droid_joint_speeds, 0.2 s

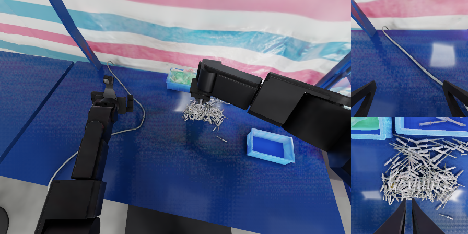R joints -52 14 73 -72 -70 -66 72, 591 -87 70, 0 1 -100, -23 -97 -1, 8. L joints 7 -7 -1 86 0 -1 -34, 616 252 77, 85 5 -52, -1 -99 -13, 99. Torso joints 40. Base. Camera 221 23 584, 50 -1 -86, -1 -100 1

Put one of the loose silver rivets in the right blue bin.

[-0.01, -0.06, 0.04, 0.13, 0.00, 0.15, -0.06, 0.92, 0.00, 0.00, 0.00, 0.00, 0.00, 0.00, 0.00, 0.01, 0.000, 0.000, 0.000, 0.00]
